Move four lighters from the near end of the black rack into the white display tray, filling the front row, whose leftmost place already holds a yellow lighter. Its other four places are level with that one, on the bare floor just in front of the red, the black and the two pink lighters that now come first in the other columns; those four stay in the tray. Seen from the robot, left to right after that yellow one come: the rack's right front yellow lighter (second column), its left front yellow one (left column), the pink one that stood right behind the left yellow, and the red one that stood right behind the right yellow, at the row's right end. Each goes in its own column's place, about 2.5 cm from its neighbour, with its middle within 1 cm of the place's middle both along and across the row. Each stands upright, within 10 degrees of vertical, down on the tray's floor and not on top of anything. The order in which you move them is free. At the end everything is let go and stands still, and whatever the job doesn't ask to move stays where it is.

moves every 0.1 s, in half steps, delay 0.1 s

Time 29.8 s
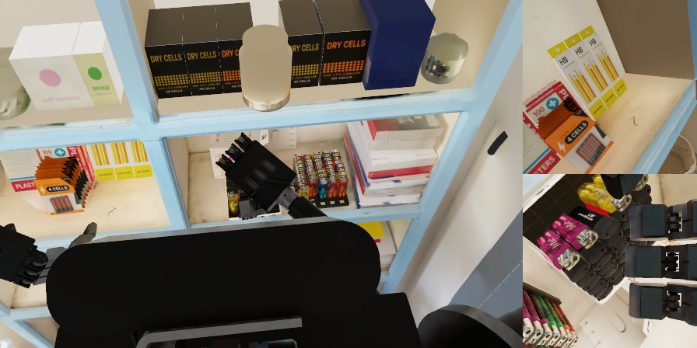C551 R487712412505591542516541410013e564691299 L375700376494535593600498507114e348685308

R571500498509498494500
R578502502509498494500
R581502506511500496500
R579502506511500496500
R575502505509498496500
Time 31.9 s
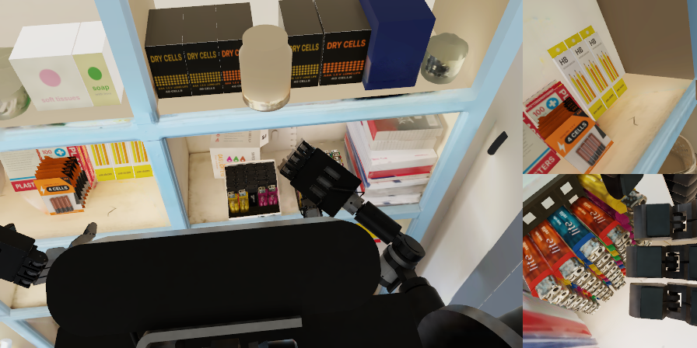C551 R523718417512582557521554418014e584698299 L375700376494535593600498507114e348685308

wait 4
R501502496
R500502490
R501500484
R502500481
R502502481
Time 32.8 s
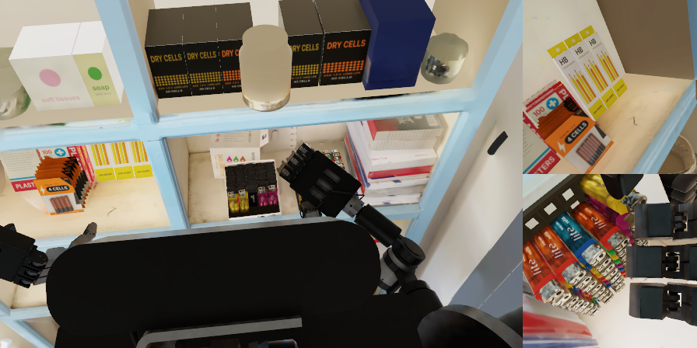C551 R523718415512581557521554418014e583697297 L375700376494535593600498507114e348685308

R502502481e486496480
R503502485e484494483
R500500488
R499496494
R500492500
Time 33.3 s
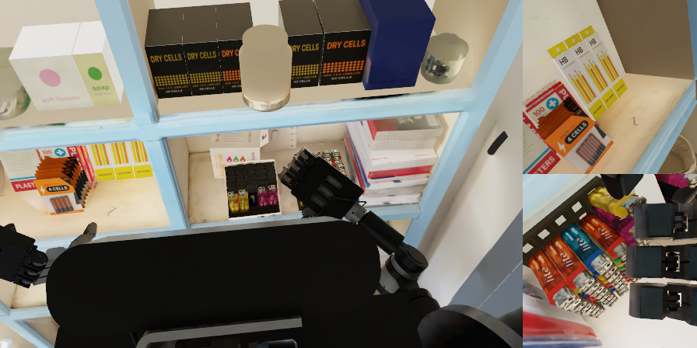C551 R523718411512582557521554418014e582697293 L375700376494535593600498507114e348685308

R500492502
R500492502
R500496500500500500508
R500500500498500500508e485496499
R498504502485504499500e485496499
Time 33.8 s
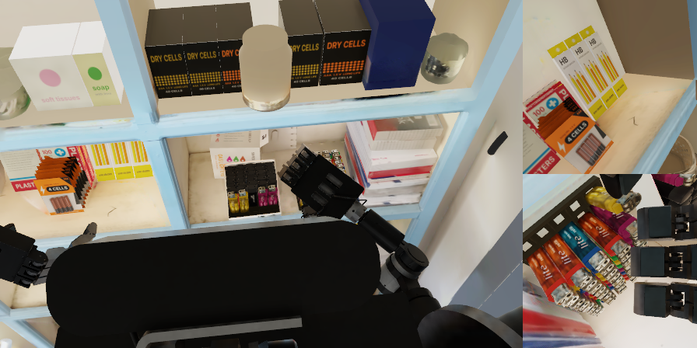C551 R523717411512582556521553418021e582697293 L375700376494535593600498507114e348685308

R496506503477506497500
R498508502487504497500
R500512502
R500508502
hold
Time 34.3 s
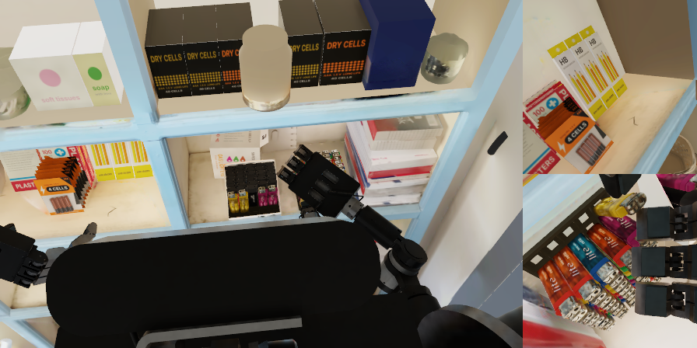C551 R523720411514588545519542412021e580697293 L375700376494535593600498507114e348685308

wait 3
R500498500
R500496502
R500496502500500500489
R500498500500500500489
hold
hold
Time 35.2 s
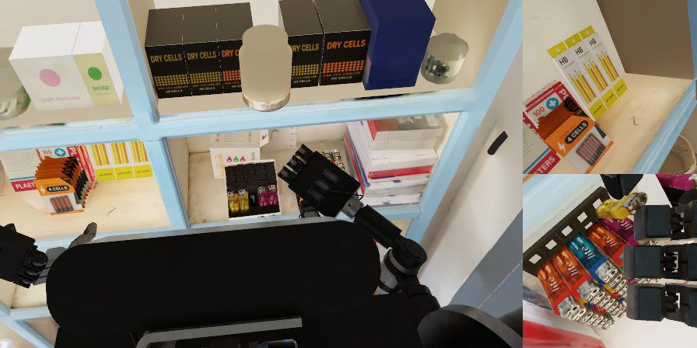C551 R523719411514588546519543412010e580697293 L375700376494535593600498507114e348685308

hold
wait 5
R500494500
R500486498
R502476491
R505468483
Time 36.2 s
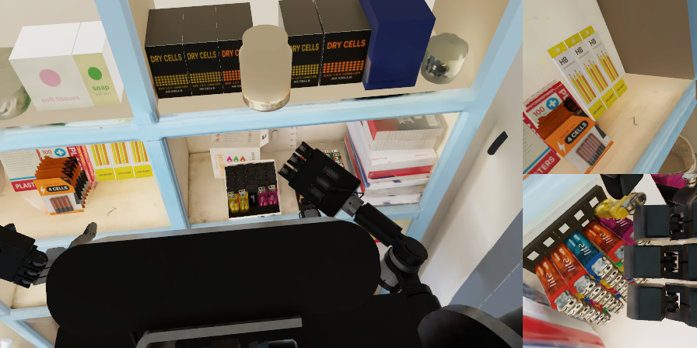C551 R522716411514588546519543412010e580696293 L375700376494535593600498507114e348685308

R498474482
R492484481
R474490481498502500500
R455496481
R433498483498502500500
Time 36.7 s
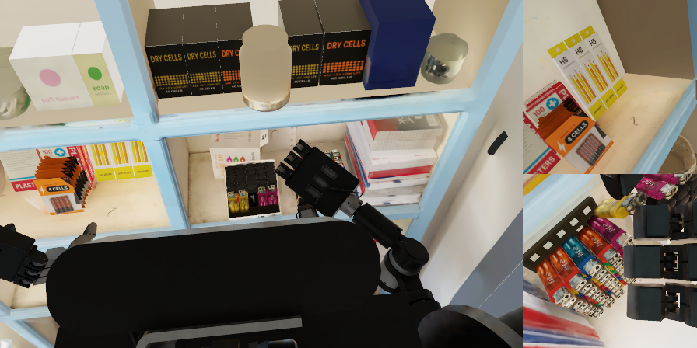C551 R519711407514588545518543411010e579696289 L375700376494535593600498507114e348685308

R420500486496502499500
R414502487496502499500e465490501
R415502493496502501500e469490506
R430504496
R445504499498502500500
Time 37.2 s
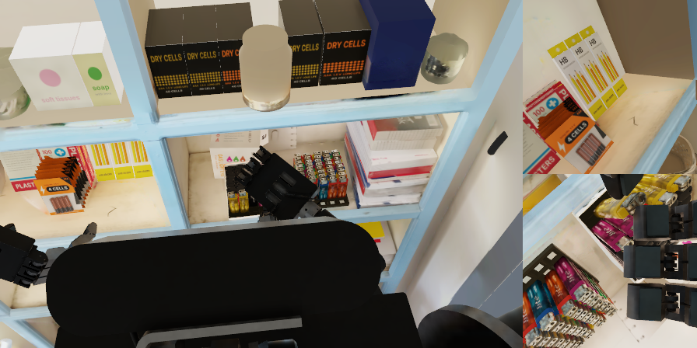C551 R498712403516589542517539410010e569693287 L375700376494535593600498507114e348685308

R463504499
R477500499e504504511
R492500500e515510511
hold
hold
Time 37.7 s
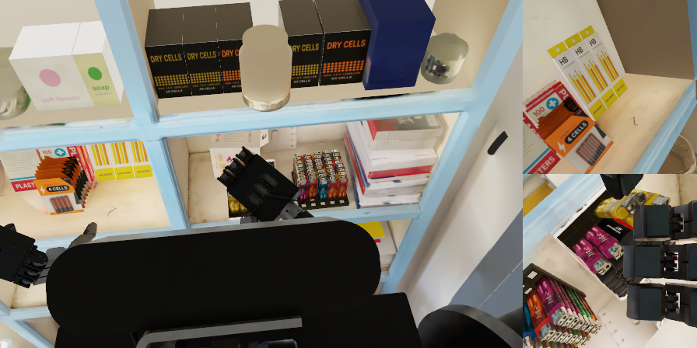C551 R491712402516590541516539409010e565691288 L375700376494535593600498507114e348685308

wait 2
R502508508498500500500
R501516514
R501520516
R499520516
R497514513
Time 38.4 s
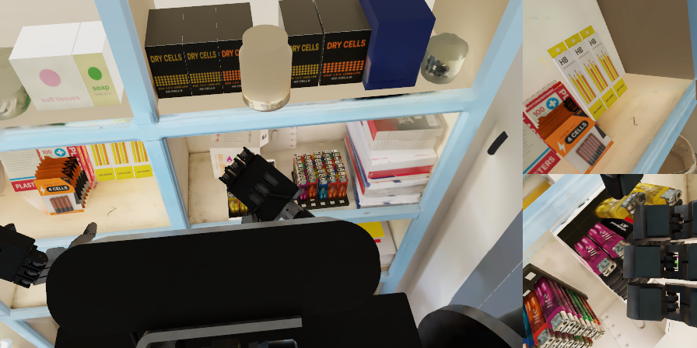C551 R491716405516590540516538409010e565691291 L375700376494535593600498507114e348685308

R496508509
R497504505e506504509
R496502503e507504507
R500500500498500500510
R504498499498500500510
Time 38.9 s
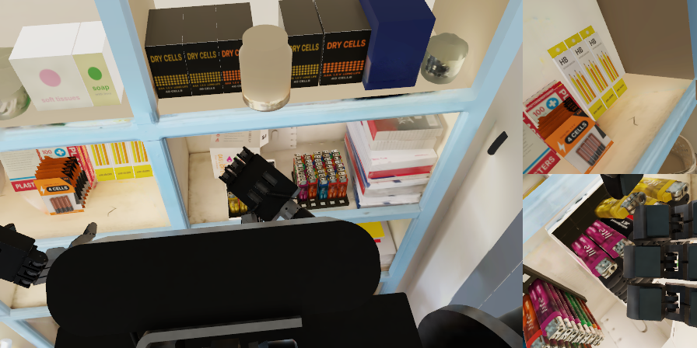C551 R491718407516590540516537409014e565691293 L375700376494535593600498507114e348685308

R503496504504500499500
R501494506
R499492515504500501500
R499492523506498501500
R497492523
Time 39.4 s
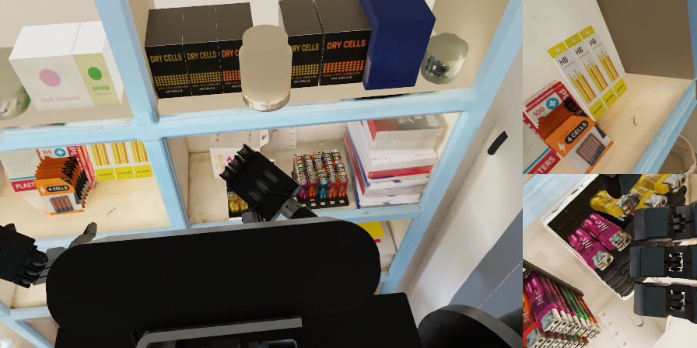C551 R491717409516589543516540410019e565692295 L375700376494535593600498507114e348685308

R499496523504500501500
R499498516
R497496507
R496496503
hold
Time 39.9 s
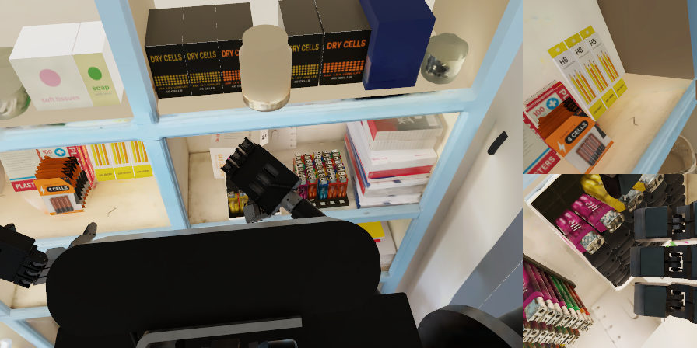C551 R491716414516588545516543411019e564691299 L375700376494535593600498507114e348685308

hold
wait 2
R504492497
R507482494
R530480496504498499494
R551482498506496499494
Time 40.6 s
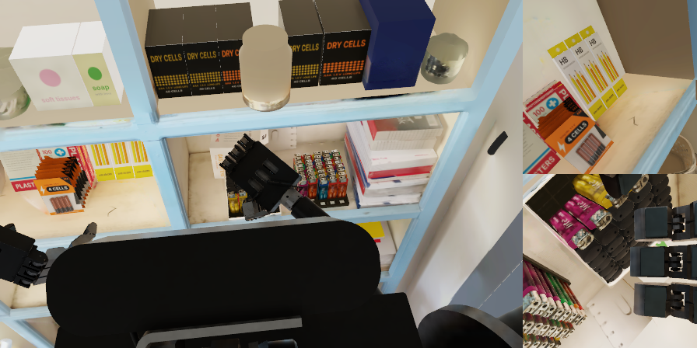C551 R491712413514588546517544412016e566692298 L375700376494535593600498507114e348685308

R568492502508498498500
R577496507510498500500
R577502505508496500500
R581504508506498501500
R570502512506498501500
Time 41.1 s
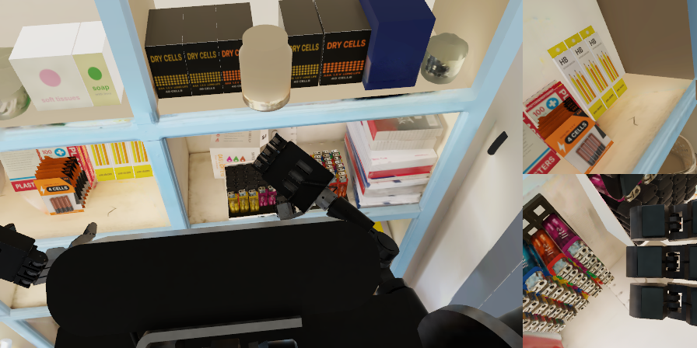C551 R510711414512584552519550415014e578697297 L375700376494535593600498507114e348685308

R560502516506498499500
R540502516
R522504516502498500500
R510502510
R503500504e492498502
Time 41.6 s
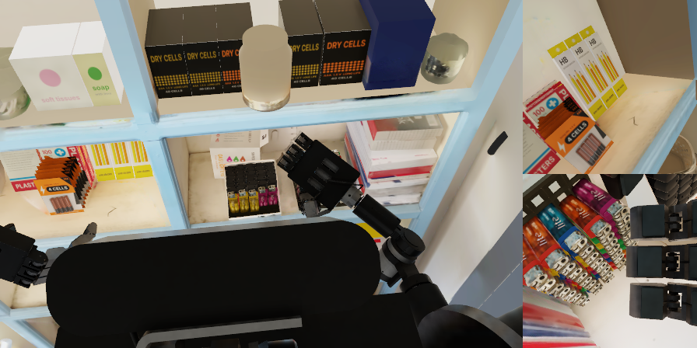C551 R522712417512583555521552417014e586698300 L375700376494535593600498507114e348685308

Re489498498
hold
hold
hold
hold
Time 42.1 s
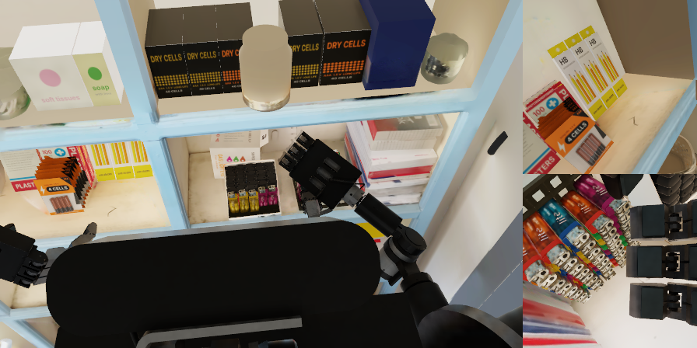C551 R522712418512583555521552417013e586698300 L375700376494535593600498507114e348685308

hold
R495508507502500502500
R489516515
R490520512
R496520511
R500518508
R499514504
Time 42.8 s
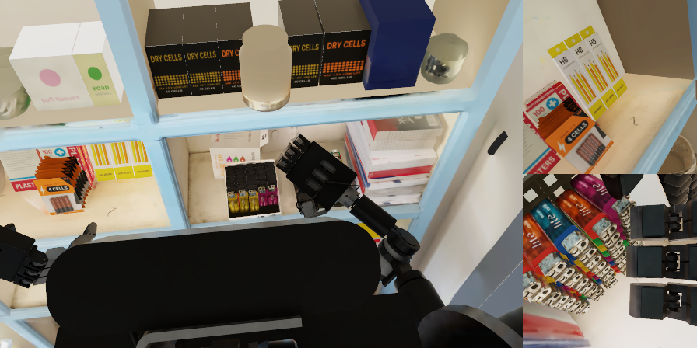C551 R521717421511582556521553418013e583697303 L375700376494535593600498507114e348685308

R498508502
R500504500e484496501
Re484496501
hold
hold
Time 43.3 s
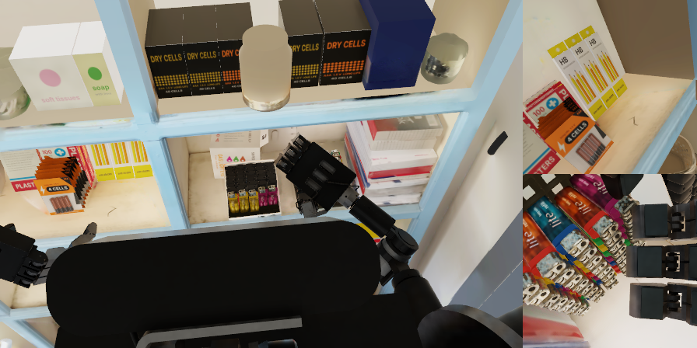C551 R521717422511582557520554418013e581697304 L375700376494535593600498507114e348685308

hold
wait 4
R501502496
R502502489
R501500484
R502502479
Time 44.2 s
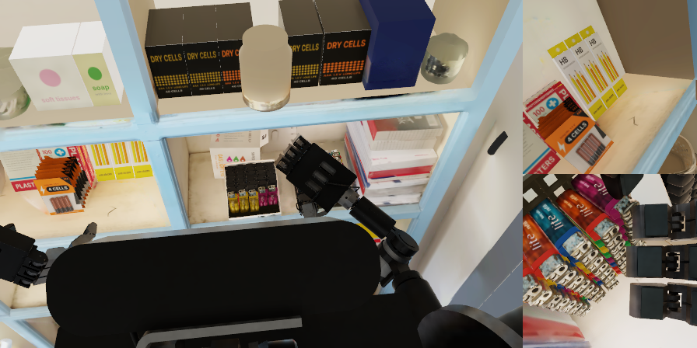C551 R521717420511582557520554418013e581697302 L375700376494535593600498507114e348685308

R502502479
R502500479
R503500483
R502500489e486496491
R501496496e483494495
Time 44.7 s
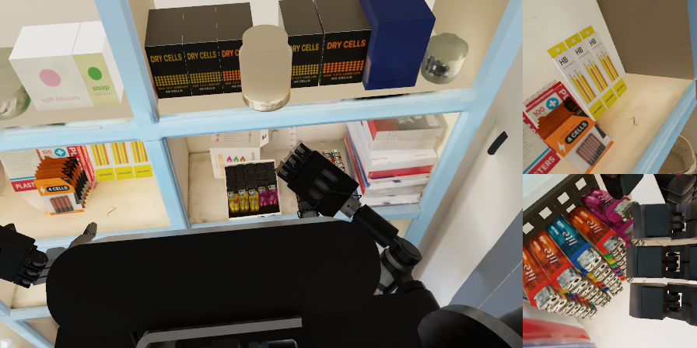C551 R521718415511582556520554418013e582697298 L375700376494535593600498507114e348685308

R498492498
R500492500
R500492502
R500496502500500500508
R500498500498500498508
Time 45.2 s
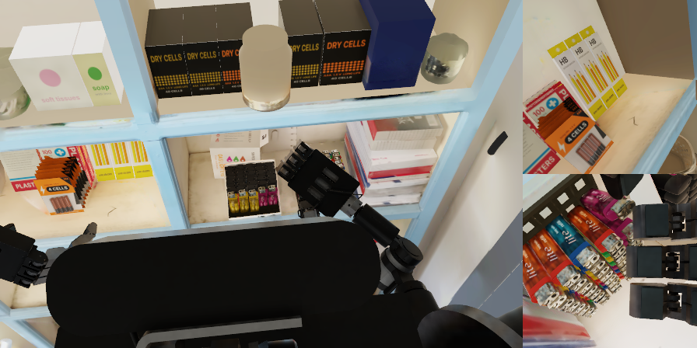C551 R521716415511582556520553418017e580697297 L375700376494535593600498507114e348685308

R505502503485502497500
R509506506477504497500e499500506
R506510507489504496500e493498504
R501512504
R498506498
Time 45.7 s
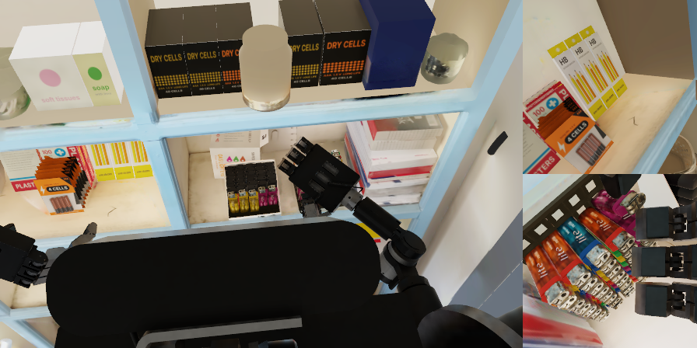C551 R523719416514588546519543412021e580697297 L375700376494535593600498507114e348685308

hold
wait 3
R500498500
R500498500500500500489
R500500500500500500489
hold
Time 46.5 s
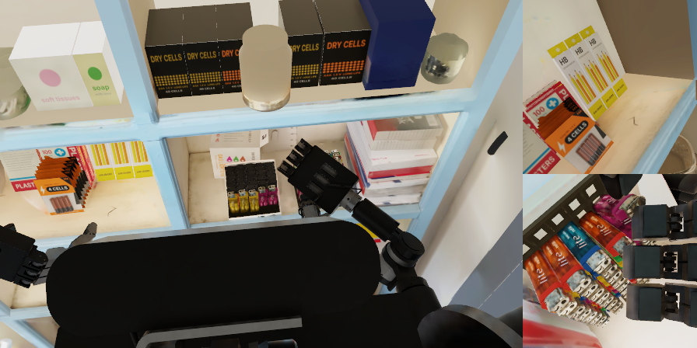C551 R522719415514588546519543412010e580696297 L375700376494535593600498507114e348685308

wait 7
R502494500
R502488498
R502478491
R503470485
R502476479
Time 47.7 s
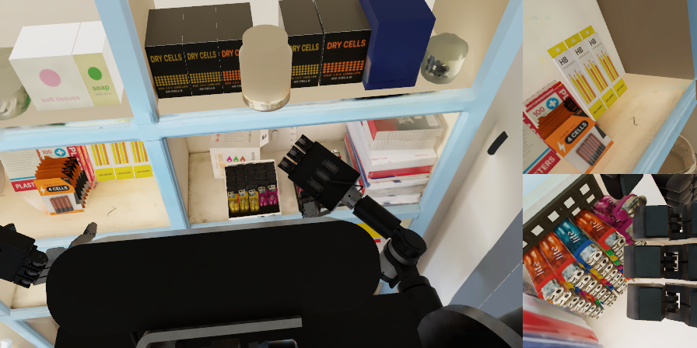C551 R522714415513588546519544412010e580697296 L375700376494535593600498507114e348685308

R499482476
R486488470498502500500
R473492467
R455496470
R442500475500502500500
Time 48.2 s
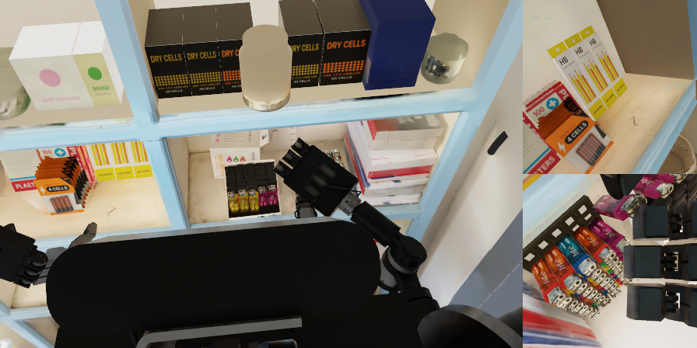C551 R518710407514588546518543412010e578696289 L375700376494535593600498507114e348685308

R435502483
R431506490498504500500e470490494
R442508494e482494500
R454508497
R471506500
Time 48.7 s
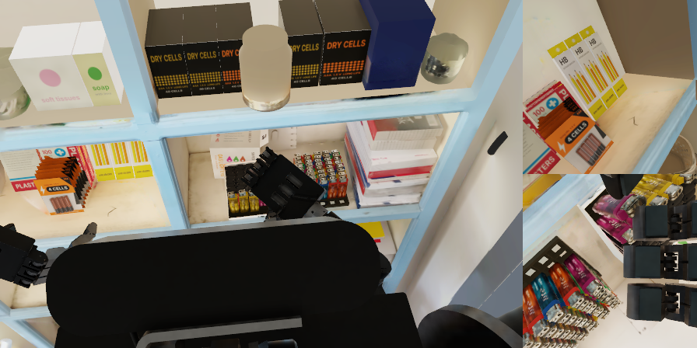C551 R502712403516588545517543411010e570693286 L375700376494535593600498507114e348685308

R482502500
R492500500
hold
hold
hold
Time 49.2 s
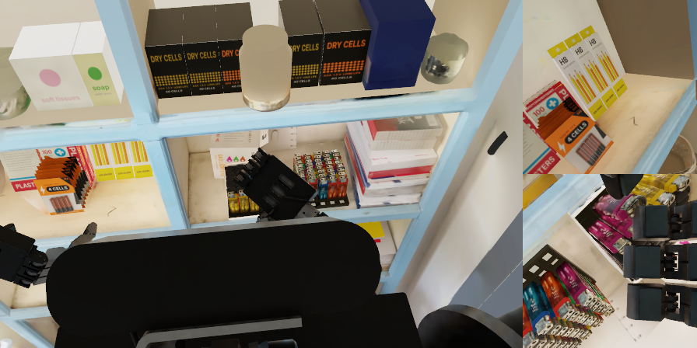C551 R499713403515588545517542411010e568692287 L375700376494535593600498507114e348685308

R497510507
R493518514500502502500
R493518516
R495518515
R497514513
R498508509e509506513
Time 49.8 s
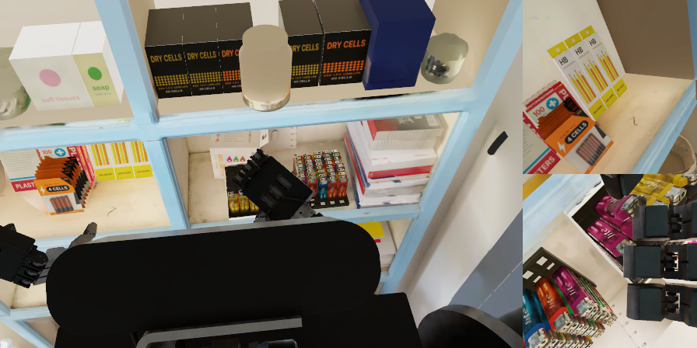C551 R498718407515588545515542411010e566691289 L375700376494535593600498507114e348685308

R497504505e510506508
R496504503
R498500500500500500510
R500498498500500500510
R500496502502500500500
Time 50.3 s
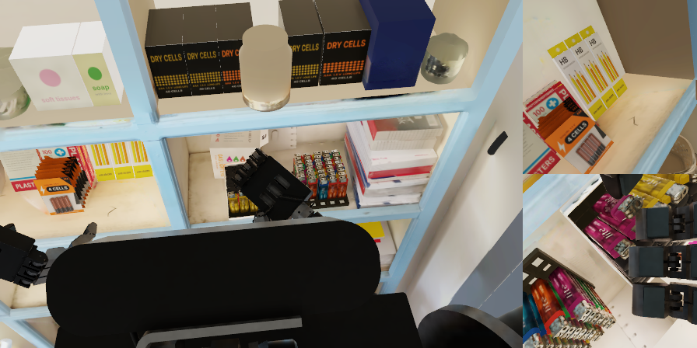C551 R497718408515588545515543411019e566692291 L375700376494535593600498507114e348685308

R499492506
R499490515504500499500
R498490521
R497494523502498502500
R499496523
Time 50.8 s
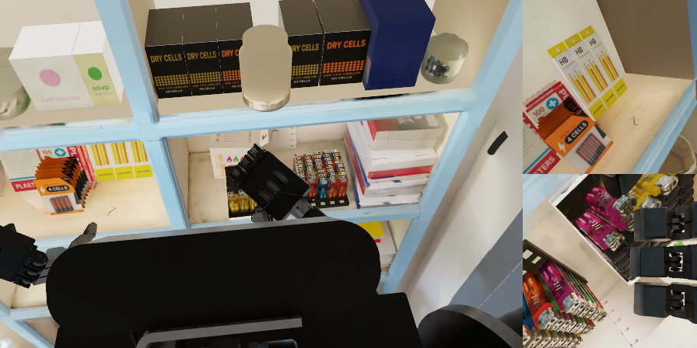C551 R496716411515587547516545412019e566692293 L375700376494535593600498507114e348685308

R499498515
R500496508
hold
hold
hold
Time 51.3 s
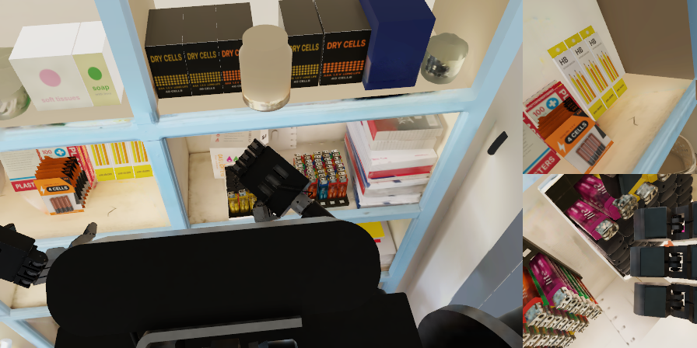C551 R496716414514587548516545412019e566692297 L375700376494535593600498507114e348685308

hold
R495494495504496499511
R488486490504490499511
R485494489504488501500
R484504491506488501500
R489512494502492500500
R498516500
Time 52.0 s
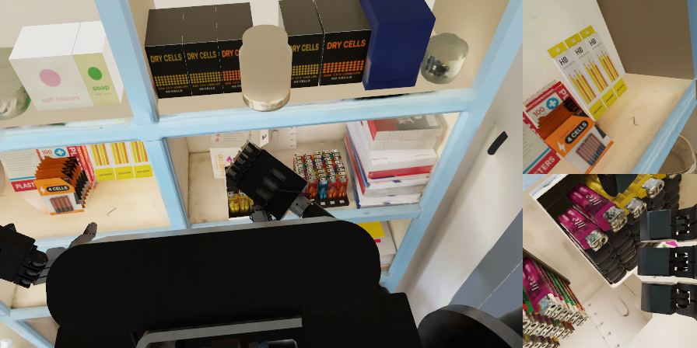C551 R493715411510585552523548416030e568693299 L375700376494535593600498507114e348685308

R500514502
R500510502
R500506502
R500504500e479488496
Re481490496
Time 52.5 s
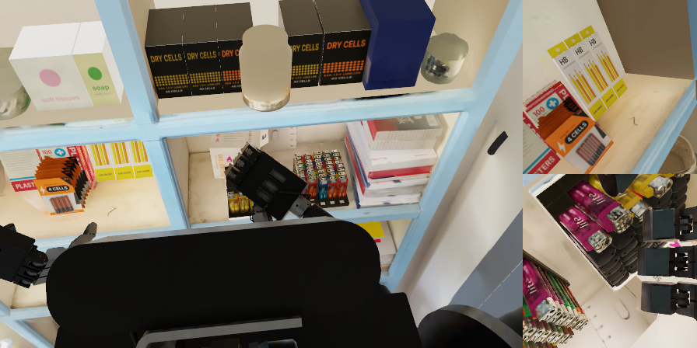C551 R493717413510584553524549416030e567692300 L375700376494535593600498507114e348685308

hold
hold
hold
hold
R500502500
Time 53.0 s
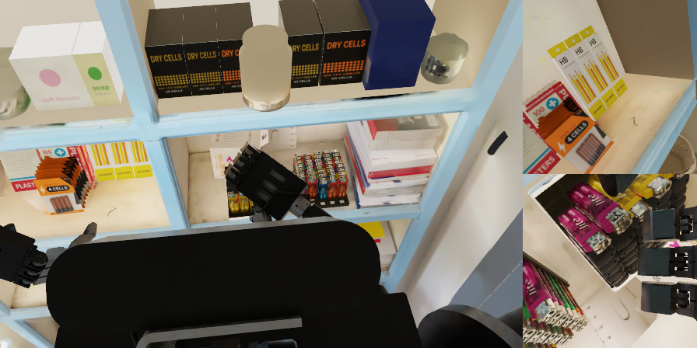C551 R493717412510585553524549416030e565691300 L375700376494535593600498507114e348685308

hold
hold
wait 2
R501500496
R500500492
R500502488
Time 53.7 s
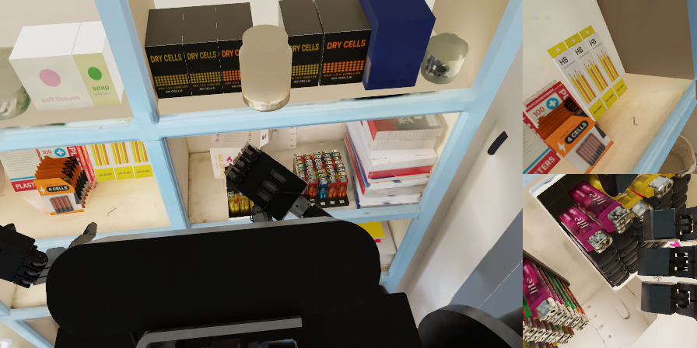C551 R493717412510584553524549416030e565691299 L375700376494535593600498507114e348685308

R502502487
R502500489
R502500489e513508493
R501500494e514508497
hold
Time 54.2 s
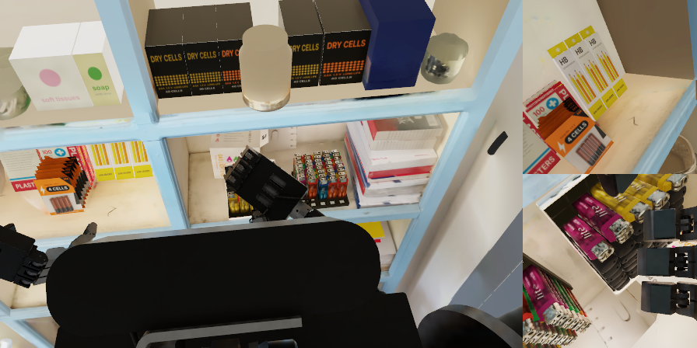C551 R493717409510585553524549416030e565691296 L375700376494535593600498507114e348685308

hold
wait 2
R502492500
R502482500
R520474500502504500500
R538468496502506500500
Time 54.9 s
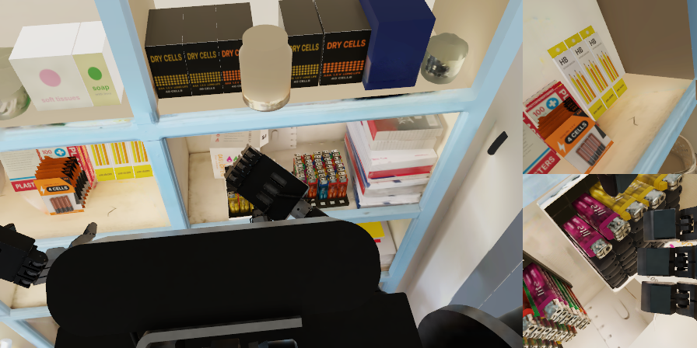C551 R494715409510585552523549416030e567692295 L375700376494535593600498507114e348685308

R559478500502506500484
R572490504504506499484
R581496506504506499500e551518488
R586500509502506500500e551516492
R583502516502508500500
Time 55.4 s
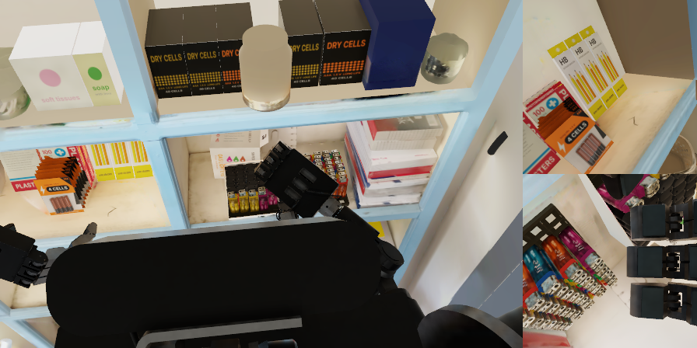C551 R512710409513584553519551416014e575695291 L375700376494535593600498507114e348685308

R576502521504508499500
R554502534504506499500
R537502543
R519500535500502502500
R509500525
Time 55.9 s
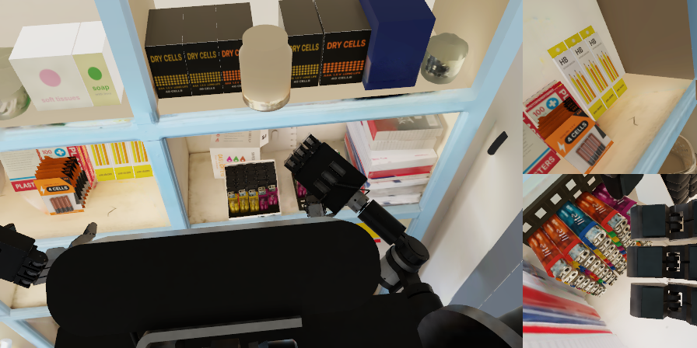C551 R527712417516583554514552416014e582697294 L375700376494535593600498507114e348685308

R502500512
R501498504
hold
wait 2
R498510511502502498500
R496520519
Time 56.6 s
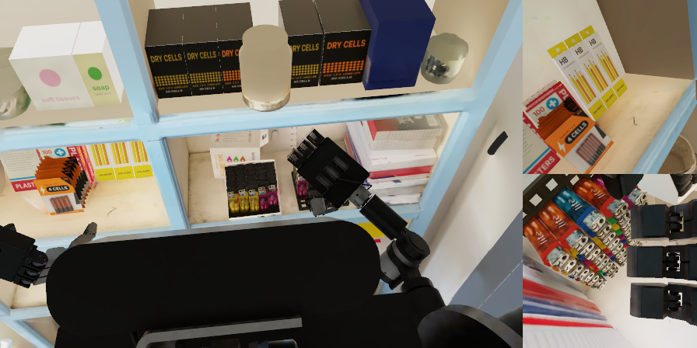C551 R528712420516582554514553416014e582697297 L375700376494535593600498507114e348685308

R495520517
R498520513
R500518508
R499514504e483494506
R500508502e482494502
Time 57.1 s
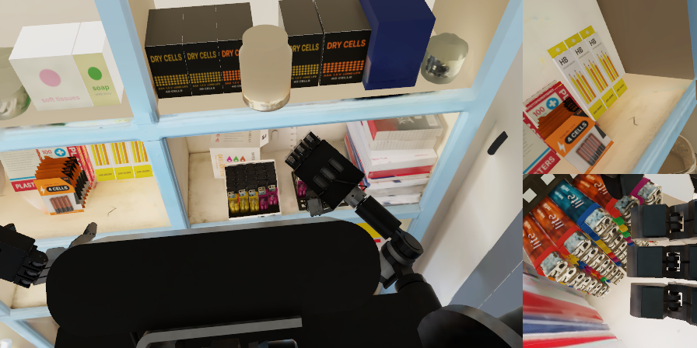C551 R527717423517582555514553416014e580697301 L375700376494535593600498507114e348685308

R500504500
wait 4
R501502494
R500502488
R501500485
R503502483
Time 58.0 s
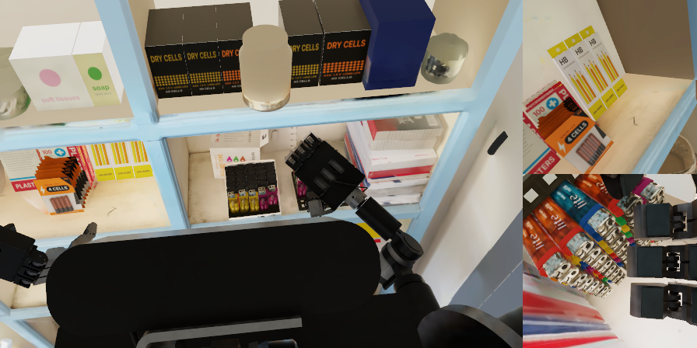C551 R527717422517582555514554417014e578696300 L375700376494535593600498507114e348685308

R502502481
R502500481e486496480
R501500485e485494485
R500500488
R499496494
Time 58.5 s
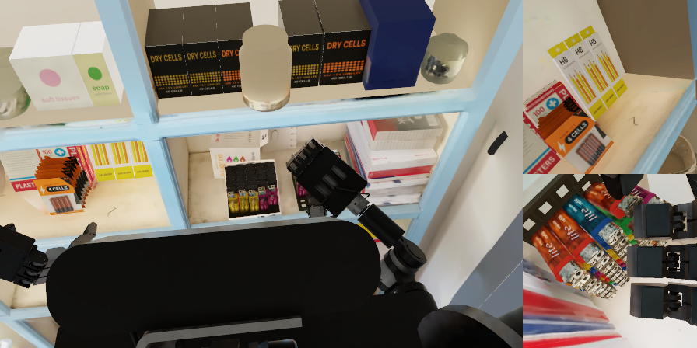C551 R528718418517582555514554417014e577695296 L375700376494535593600498507114e348685308

R500492500
R500492502
R500492502
R500496500500500500507
R500498500498502500507
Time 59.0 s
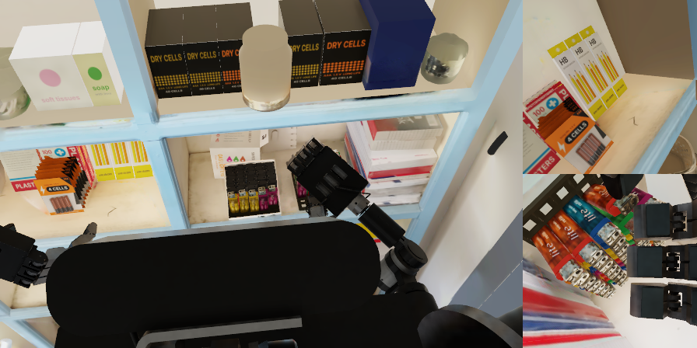C551 R528716418517582555513553416017e577695295 L375700376494535593600498507114e348685308

R500500502488504500500
R503502504480504500500
R503508504489502498500
R500512502
R498508498
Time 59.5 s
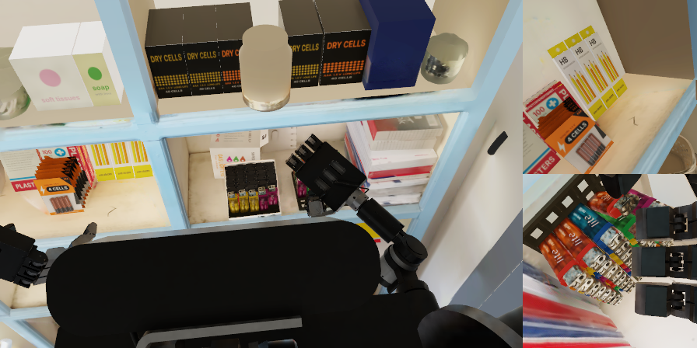C551 R528718418518587546512545411021e577695295 L375700376494535593600498507114e348685308

hold
hold
hold
R500498500500500500489
R500498500500500500489
R500500500
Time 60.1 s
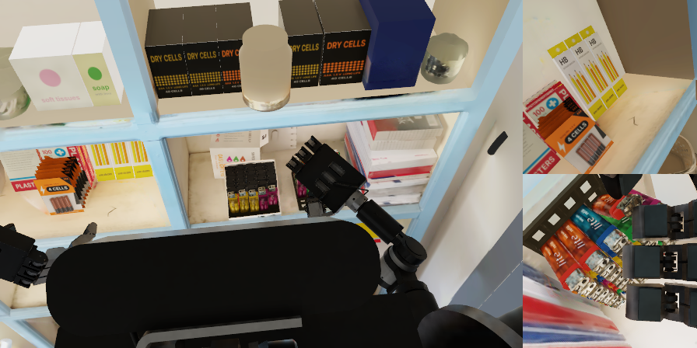C551 R528719418518587546512544411010e577695295 L375700376494535593600498507114e348685308

hold
hold
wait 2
R502494500
R502488498
R504478489
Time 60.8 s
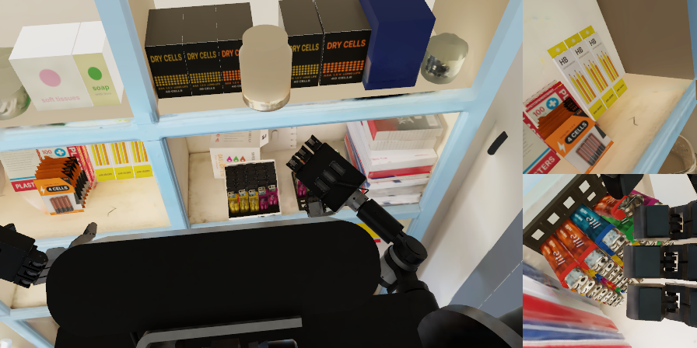C551 R528717418518587546512545411010e577695294 L375700376494535593600498507114e348685308

R504472479
R503476473
R499482467
R485488464
R470494465500498500500
